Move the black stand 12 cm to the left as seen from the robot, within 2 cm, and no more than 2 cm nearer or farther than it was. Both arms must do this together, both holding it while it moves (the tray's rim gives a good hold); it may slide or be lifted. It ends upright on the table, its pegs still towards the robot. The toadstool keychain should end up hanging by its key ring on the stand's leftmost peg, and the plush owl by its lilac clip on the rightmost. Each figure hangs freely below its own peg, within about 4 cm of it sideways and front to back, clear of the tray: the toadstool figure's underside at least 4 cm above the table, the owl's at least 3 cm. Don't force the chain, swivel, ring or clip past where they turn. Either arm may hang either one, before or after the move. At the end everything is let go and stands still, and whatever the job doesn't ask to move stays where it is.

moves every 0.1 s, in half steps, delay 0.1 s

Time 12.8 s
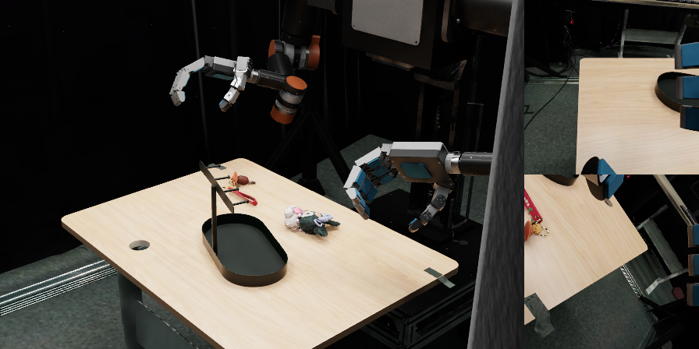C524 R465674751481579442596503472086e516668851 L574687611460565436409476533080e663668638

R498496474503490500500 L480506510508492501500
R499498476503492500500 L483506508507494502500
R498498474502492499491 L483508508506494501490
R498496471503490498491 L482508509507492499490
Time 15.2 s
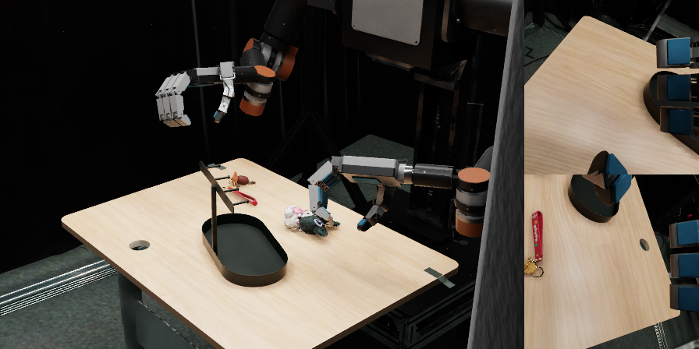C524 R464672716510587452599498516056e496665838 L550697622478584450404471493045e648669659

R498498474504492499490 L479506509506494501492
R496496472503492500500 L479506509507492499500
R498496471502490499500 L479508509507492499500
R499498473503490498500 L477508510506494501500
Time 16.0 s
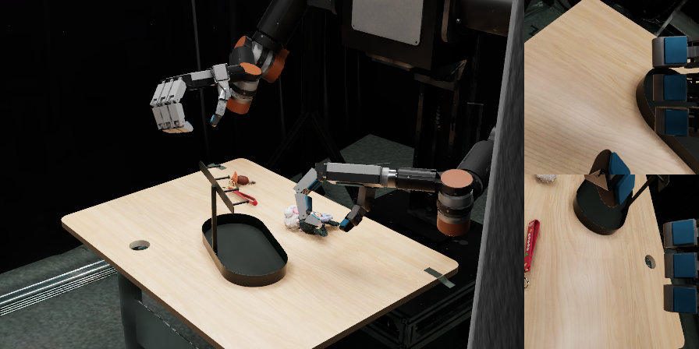C524 R464672704518589458595495530044e489661831 L542700625483589457406473480037e643668664

R499496473504490499500 L477508510507494499500
R498496471503490500500 L478506507506494501500
R498496471502490499500 L478506507506494501500
R499496473503490500500 L478508507507494499500e498498497
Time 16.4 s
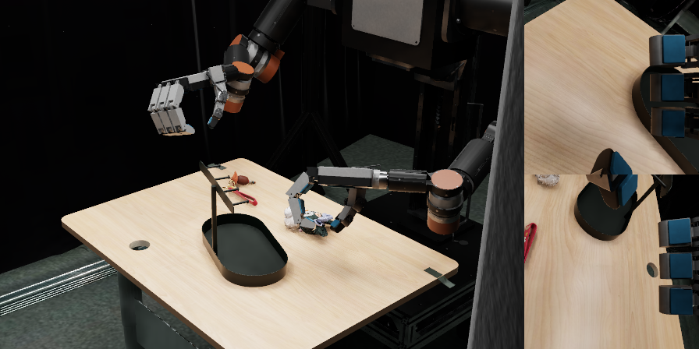C524 R464671699522590462593493536035e485659827 L537702627486591461407474474031e641667666

R499496473503492500500 L478508507507494499500e502500493
R499498473503492498495 L479508509506496501500
R501498472503492498495 L479506509504496502500
R501496472503492500500 L479506506506494501500
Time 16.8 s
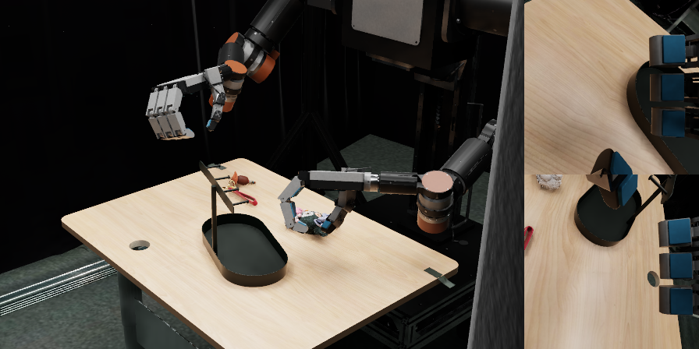C524 R464671693526590466590490542033e482656822 L532704629487593464408475469031e639666665

R502496473503492500500 L479506506506494501500e495496494
R502496473503492500500 L478506504503496500500e499498488
R501498472502492499500 L479508506504498499500
R501498472502492499500 L479506506506496501500
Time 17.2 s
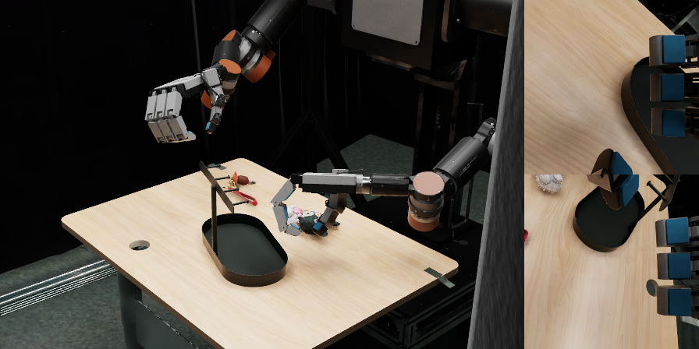C524 R464671687528591469587489548031e480653817 L528706630488594467409476465031e637665665

R501498484 L487504503
R502498483501496502500 L485504504503496500500
R504498476503494500500 L481506505504496499500e495496491
R505496474503494500500 L479506506504496499500e496496485
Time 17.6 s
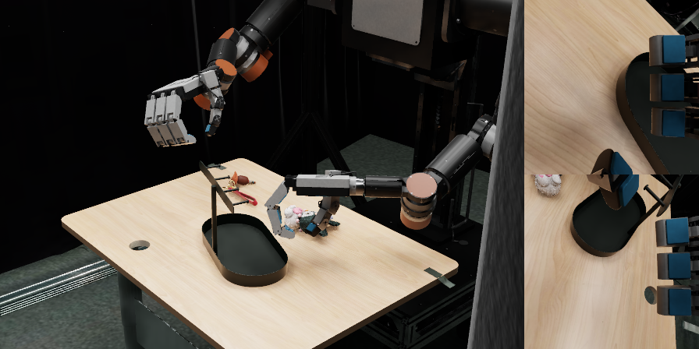C524 R465671682530591472585488551031e478650813 L524707631489595470411478461031e634663666

R505498474502494499500 L478508504503496500500
R505498474502494499500 L478506507504496502500
R503498475503494500500 L481504505506496501500
R503498478 L482506503
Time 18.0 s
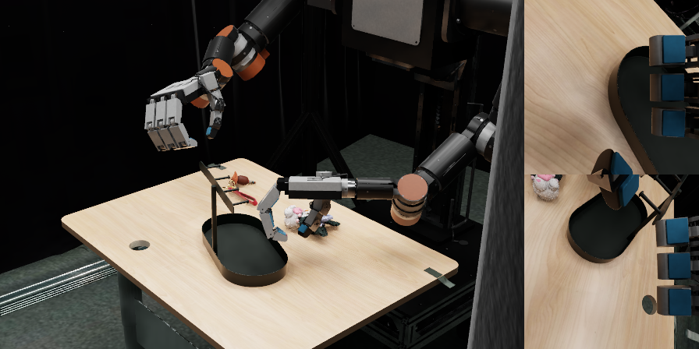C524 R466671677532591474582486555031e477647808 L520709632490596472412479458031e632662665

R500498487 L488502501e499498488
R504500489500496500500 L496498501e510504487
R505500486
R502500486501498502500
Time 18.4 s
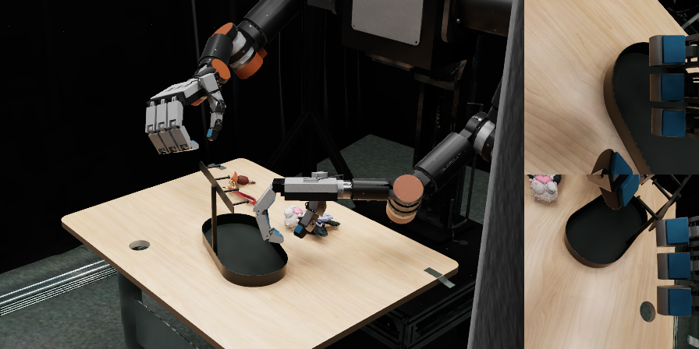C524 R467670673533591476581486557031e476644804 L518710632490596473412479457031e631661663

R503500485502496499500
R503498488
R501498489
R503500490501498502500 Le511504489
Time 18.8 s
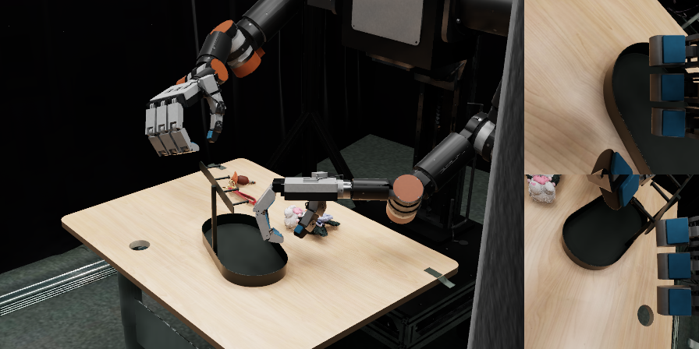C524 R467670671534591477580485558031e476641801 L518710632490596473412479457031e631661663

R503500490 Le512504486
R501498492
R502498493500498500500
R502500493
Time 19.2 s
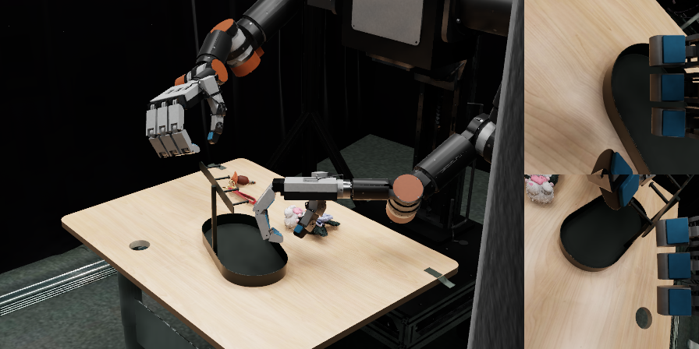C524 R468670669534591478579485559031e476640799 L518709632490596473412479457031e632661662

R499500493
R501500494500498500500
R502500496 Le510504487
R499500496 Le510504487
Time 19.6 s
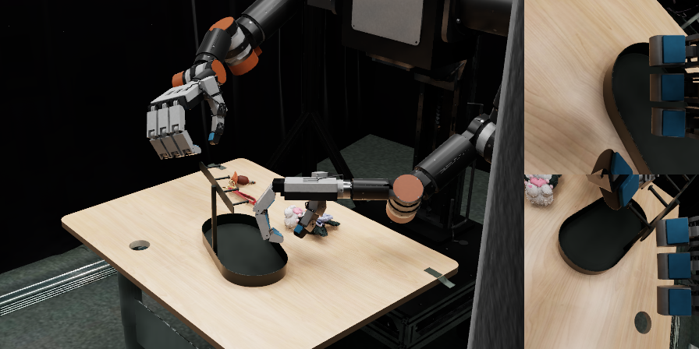C524 R468670667534591478579485560031e476638797 L518710632490596473412479457031e632661661

R501498494
R501498494502498499500
R502500496
R499500496e509504495
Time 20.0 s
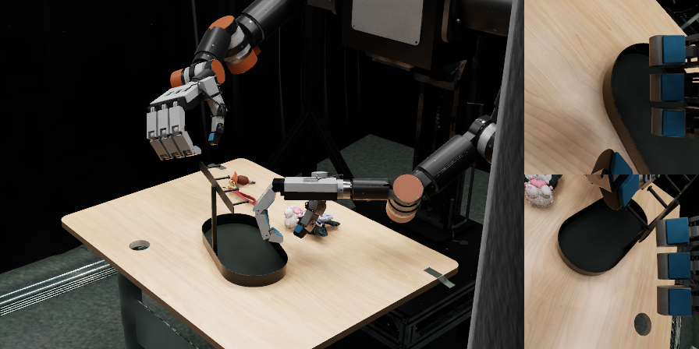C524 R468670666535591479578484560031e476637796 L518710632490596473412479457031e633661660

R502500496e509506495
R502498496
R501500494
R501500494500498500500 Le509502488
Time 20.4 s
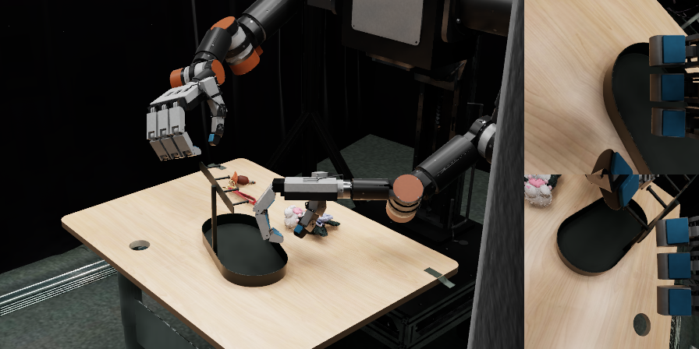C524 R469670666535591479578484560031e476637795 L518710632490596473412479457031e633662659

Le509502488
hold
hold
hold
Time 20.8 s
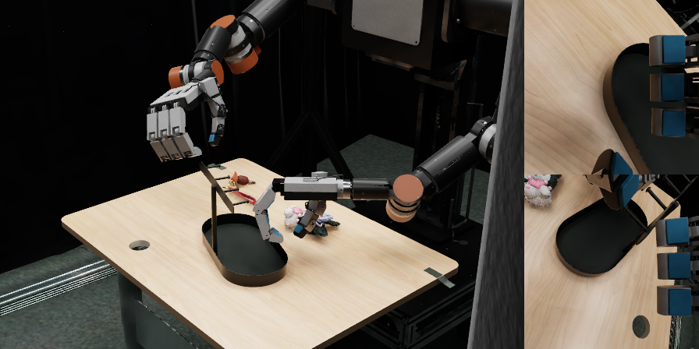C524 R469670665535591480577484561031e476636794 L518709632490596473412479457031e634662658

hold
hold
hold
hold
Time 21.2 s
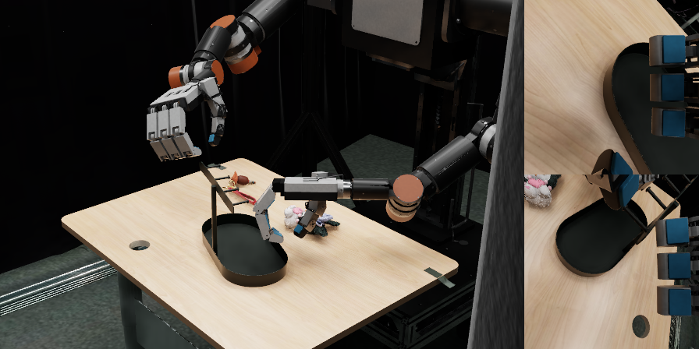C524 R469670665535591480577484561031e476636794 L518710632490596473412479457031e634662658

L498502501502498499500
R499502498 L497504500
R499504498 L497504500500500497500
R500504497 L497504500
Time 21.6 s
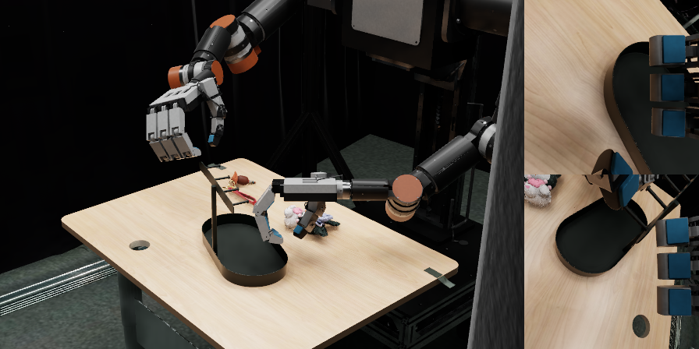C524 R468671665535591480577484561031e476636794 L518710632491596474412480456031e633661658

R500504497500500497500 L497502500499500496500
R500504497 L497504500
R499504498 L497504500
R500504497 L497502502500498497500
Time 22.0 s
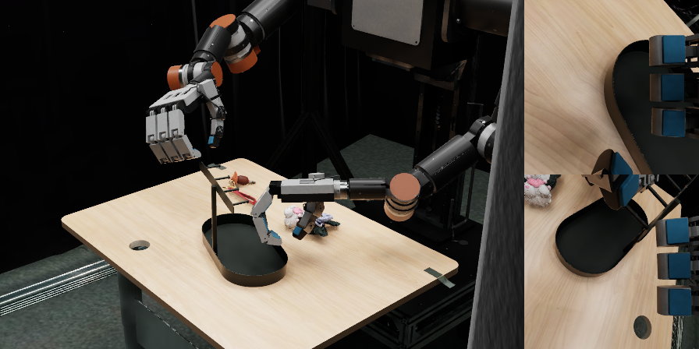C524 R468672664536591480577483561031e476635793 L518711632493596473412482457031e633661657

R500504497500500497500 L497502500
R500502497 L497504500e500498487
R498504497 L497504500500500497500e500496487
R499504496 L497504502
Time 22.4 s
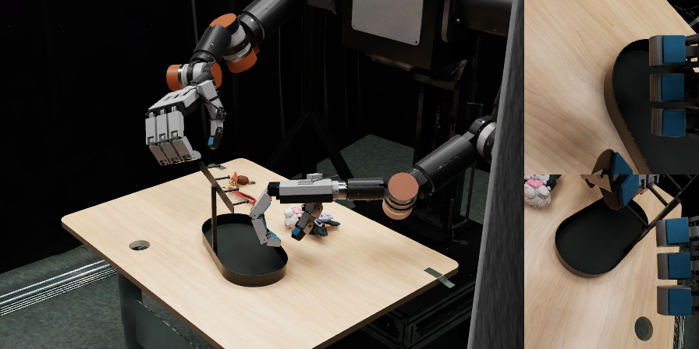C524 R468672664537591480577482561031e476634792 L517712632495596473412483456031e632660657

R500504497 L497504500499498496500
R500504497500500497500 L497504500
R500504497 L496504501500500497500
L497504500
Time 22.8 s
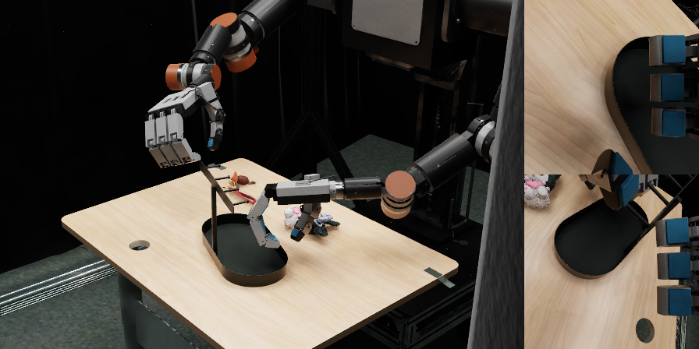C524 R468673663538590480577481561031e477634791 L516713632498596473412485456031e631660656

R499502498 L497502500
R499504498 L498504501500500497500
R500504497500500497500 L500504500
R500504497 L499504498500500497500
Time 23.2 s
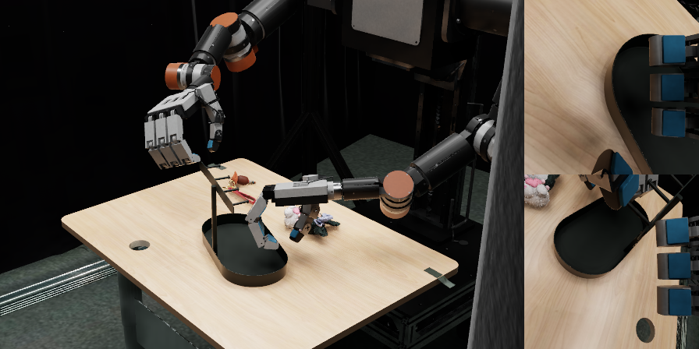C524 R468674663539590480577480561031e477633791 L516713632499596473411487456031e630659656

R498504497 L498506501499498496500
R499504496 L498504501
R500500500 L500500500
R500500500 L500500500
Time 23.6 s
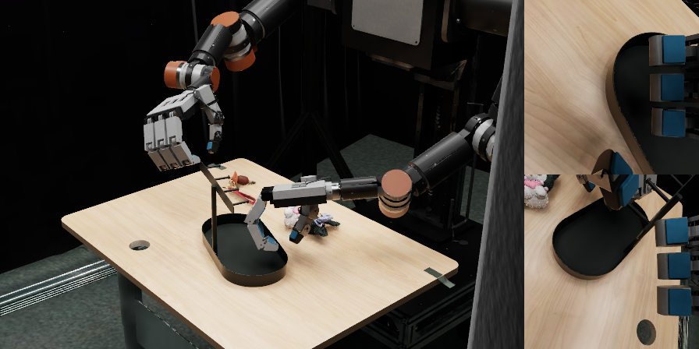C524 R468674662540590480577480561031e478632789 L516714632501596473411488455031e630659656

hold
R500498500
R500498500
hold
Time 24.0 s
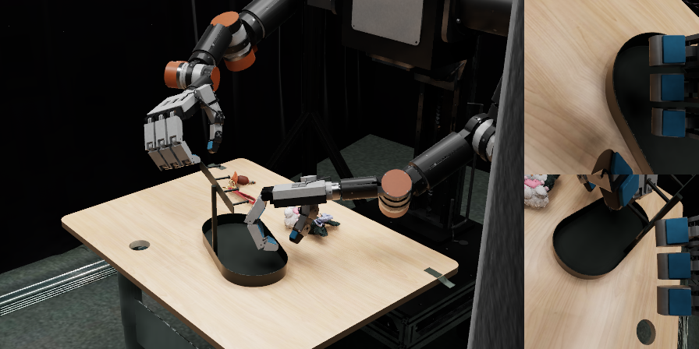C524 R468674662540590480577480561031e478632790 L516714632501596473411488455031e630659656

hold
hold
hold
R499500498 L500502500
R496500498 L500504500
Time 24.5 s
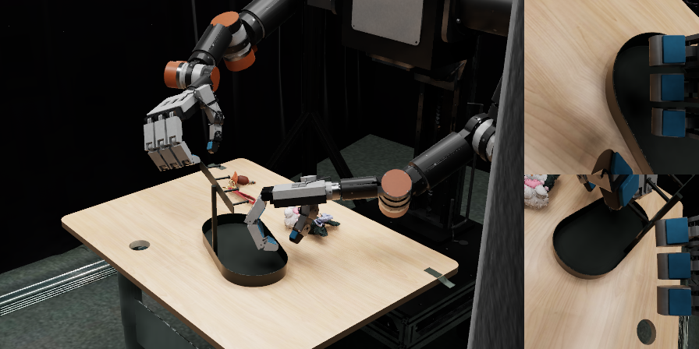C524 R468674662540590480577480561031e477632789 L516714632501596473411488455031e630659656

R496500498 L500504500500500497500
R496500498500500497500 L499504498
R496500498 L499504498
R493502498 L500504500
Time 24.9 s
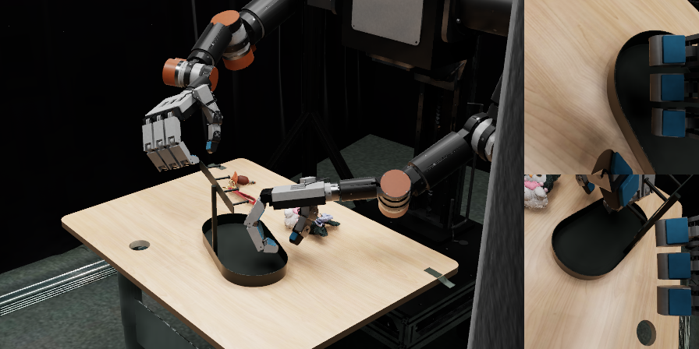C524 R467674662541589480576479561031e478631789 L516715632502596473411490455031e629658655

R494502499 L500504500500500497500
R496500498 L500504500
R498502497 L499504498
R498504497 L499506498499500498500
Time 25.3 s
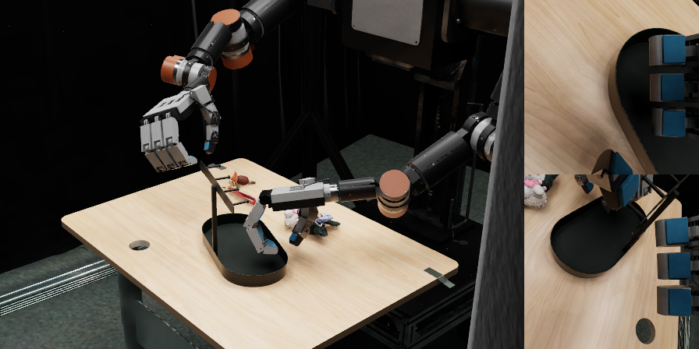C524 R466674662541589480576478561031e478630788 L516716632504596473411491455031e628658655

R497504500500500497500 L499504498
R497502500 L500504500500500497500e500496487
R496504498 L500504500e500496487
R498504497 L499504498
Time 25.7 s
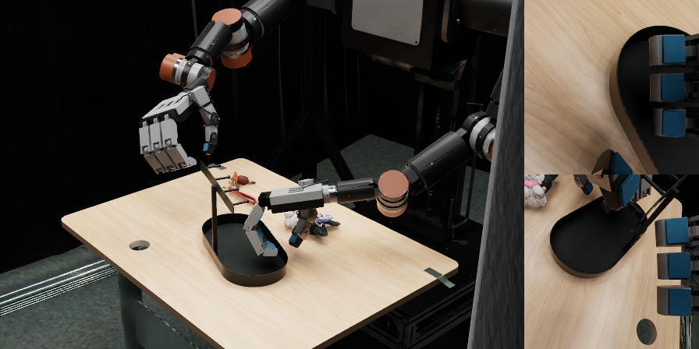C524 R466675661542588480576477561031e478629786 L516717632505596473411492455031e628657654

R498504497 L499504498500500497500
L500504500
R500502500
R502504499 L500504500
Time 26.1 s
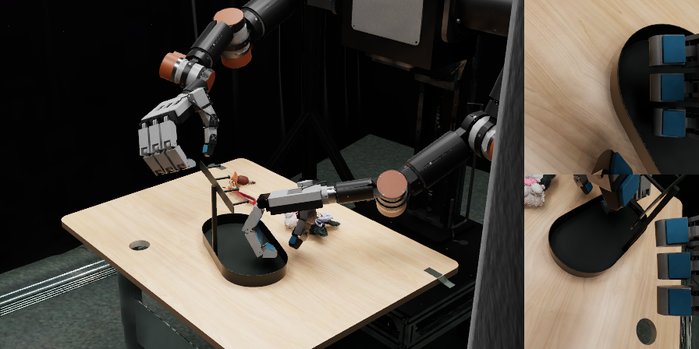C524 R465676661542589480576477561031e479629785 L516718631507596473411493455031e627656653

R500504497
R500504497 L500502500
R500504500 L500504500
R500504500
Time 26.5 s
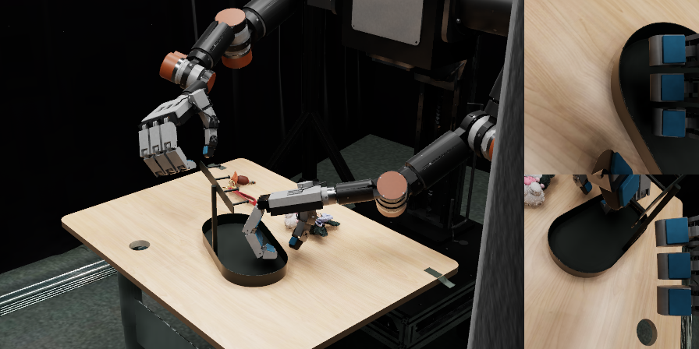C524 R466677661542589480576477561031e480629784 L516718632507596473411493455031e627656653

R500504497 L500502500500500497500
R500506497 L499504498
R502506499
R502504499
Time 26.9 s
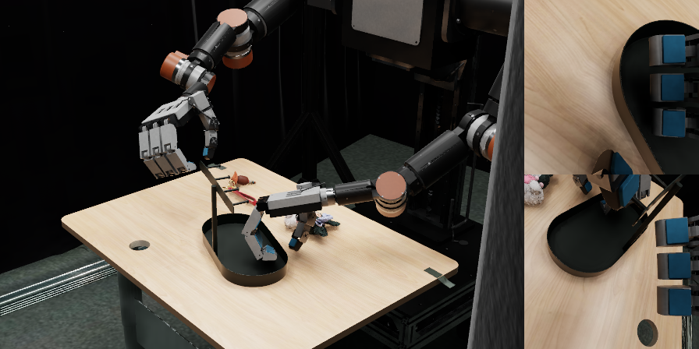C524 R466678660542589480576477561031e482629783 L515719631508596473411495455031e626655653

R502504499 L500502500
R500504500
R499504498 L500502500
R500504497 L500504500
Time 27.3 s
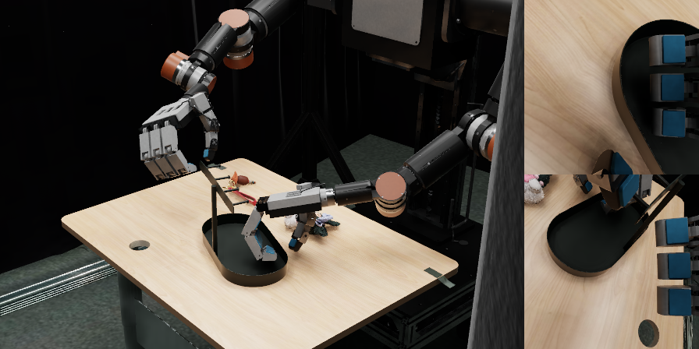C524 R466678660542588480576477561031e483629783 L515719631508596473411495455031e626655653

R502504499
R502504499
R500504497 L500502500
R500506497 L500504500
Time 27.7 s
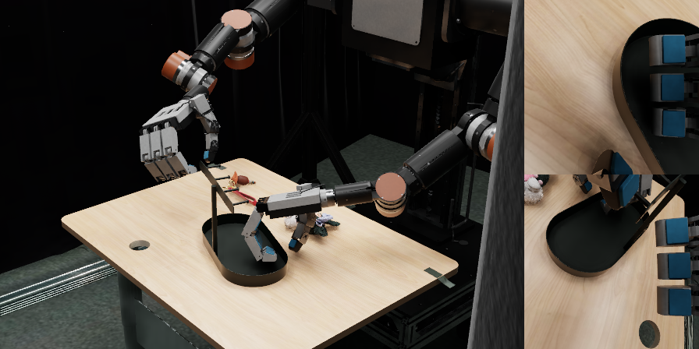C524 R466679660542588480576477561031e484630782 L515720631508596473411495455031e625655653

R500506500
R500504500 Le503498490
R502504499 L500502500e503498490
R502504499 L500504500
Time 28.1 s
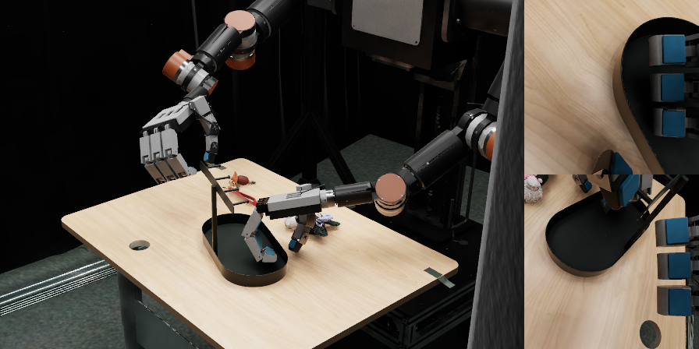C524 R466680659542589480576477561031e486630780 L515720631508596473411495455031e625655653

R500504497
R500504497 L500504500
L500504500
L500504500
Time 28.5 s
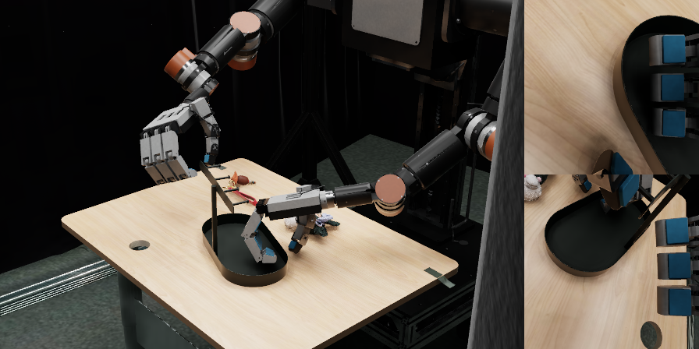C524 R466681659542589480576477561031e489630779 L515721631508596473411495455031e625654653

L502506499
L500500500
L500500500
hold
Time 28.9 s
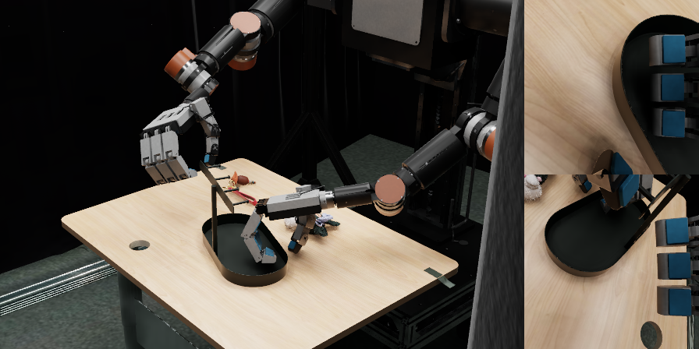C524 R466681659542589480576477561031e489630779 L515721632508596473411494455031e624654653

hold
hold
L499500498
R502500499 L498498497
L498496497
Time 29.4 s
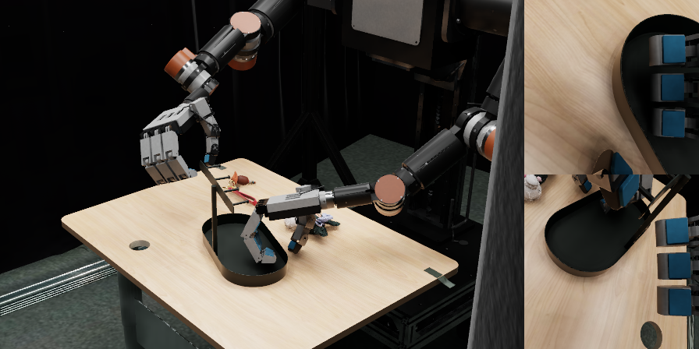C524 R466681659542589480576477561031e489630779 L515721631508596473411495455031e624654653

L498498497
R500500500500500500490 L499502498500498500490
R500500500500500500490 L497504500500498500490
L497504500
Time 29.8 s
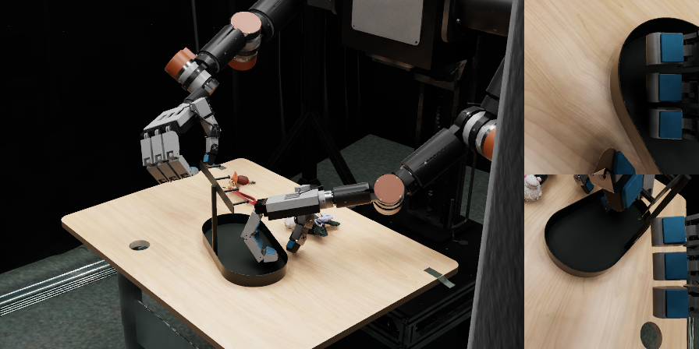C524 R467681659542589480576477561019e490630778 L515721631508596473411494455021e623653653

L498502497
L498504497
L499504498
R500500500500500500494 L499502498500500500493
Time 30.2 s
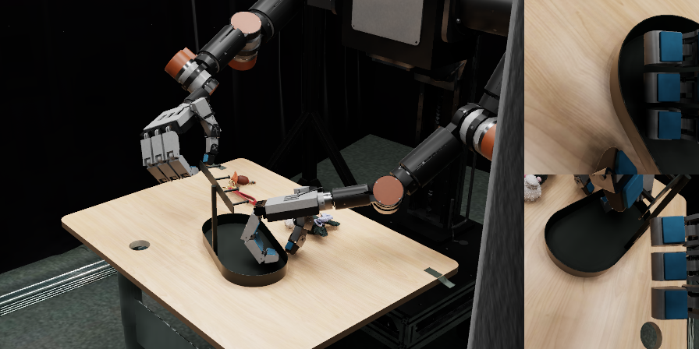C524 R467681659542589480576478561018e490630778 L514722631508596473411495455019e621652653

R500500500500500500494 L499504498500500500493
L499504498
R500500500500500500495e491498505 L499504498500500500495
R500500500500500500495e491498505 L499504498500500500495
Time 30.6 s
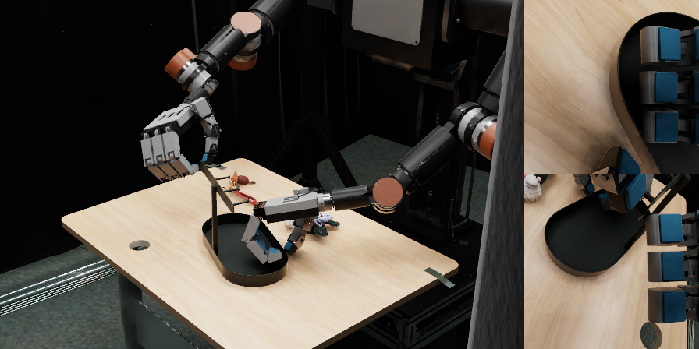C524 R467681659542589480576478561010e489630779 L514722631508596473411495455010e620651652

L500504497
R500500500500500500495 L500504497500500500495
R502500499500500500494 L500502497500500500494
hold
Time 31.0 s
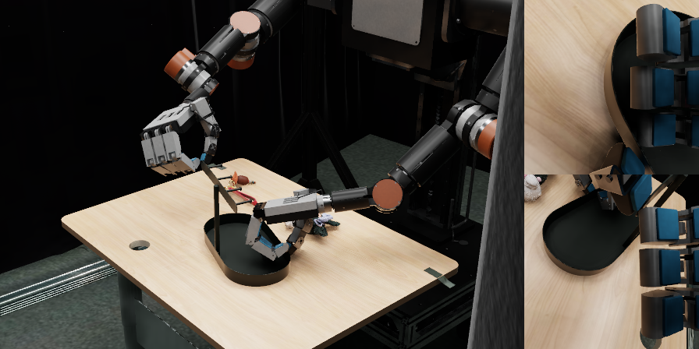C524 R467681659542589480576478561000e489630779 L514723631507596473411494455000e619649652

hold
hold
hold
hold
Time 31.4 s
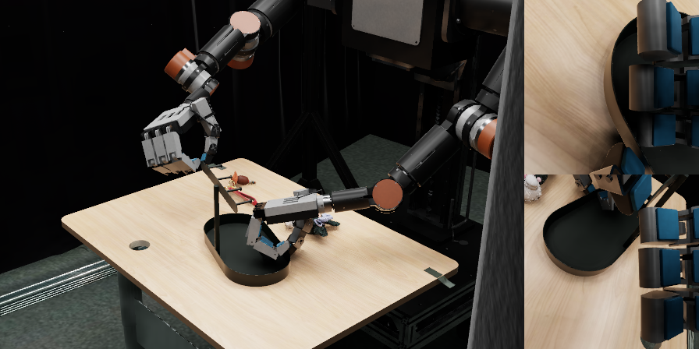C524 R467681659542589480576478561000e489630779 L514723631507596474411494455000e619649652

hold
hold
R500500500500500500514
R500500500500500500514
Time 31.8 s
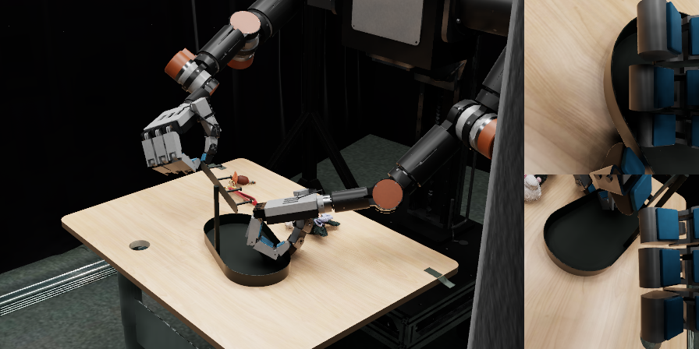C524 R467681659542589480576478561001e489630779 L514723631507596474411494455000e619649652

R500500500500500500510
hold
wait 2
R500502500500500500506
R502502499500500500506
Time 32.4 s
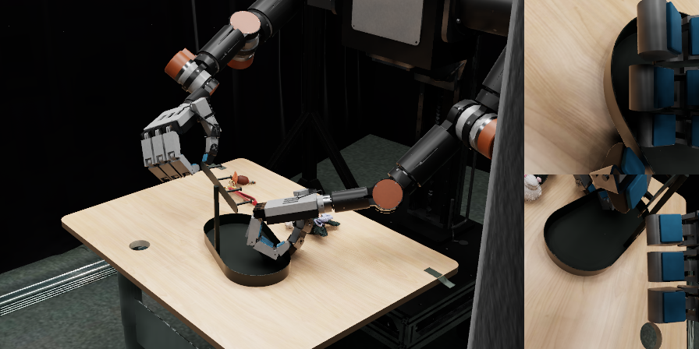C524 R467681659542589480576478561013e489630779 L514723631507596473411494455000e619649652

R502502496
R502504496
R500504497
R500502497
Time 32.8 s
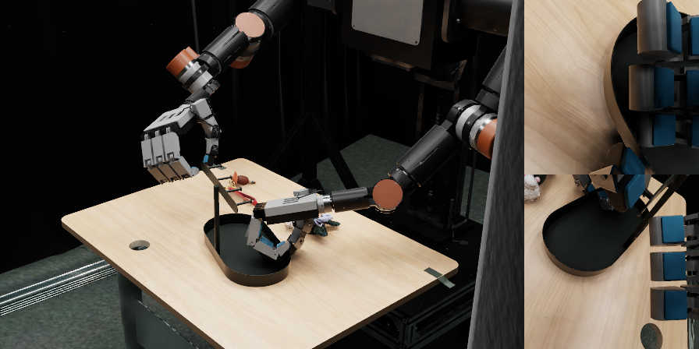C524 R467682658542588480576477561017e491631777 L514723631507596473411494455000e619649652

R500502497
R500502500500500500492
R500500500500500500492
hold
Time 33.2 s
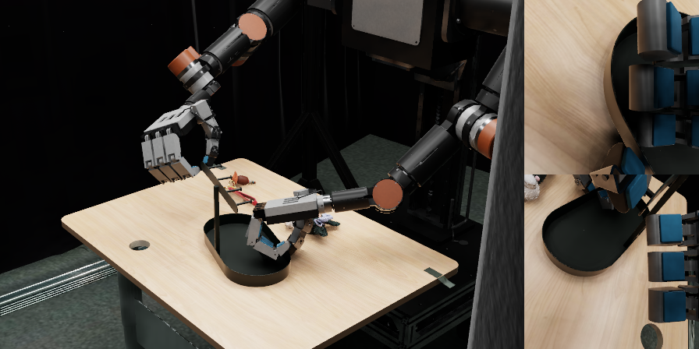C524 R467682658542589480576477561010e492631777 L514723631507596473411494455000e619649652

hold
hold
hold
hold
